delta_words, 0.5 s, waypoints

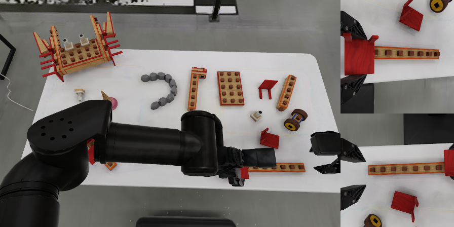R 452 620 109, 0 100 0, 1 0 100, 45. L 236 701 91, 51 86 0, -1 1 -100, 66. Camera 740, 0 92 39, 100 0 0

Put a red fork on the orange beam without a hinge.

R left 1 up 1 away 1 tipleft 1 open 1 L left 1 down 7 tipaway 0 close 41
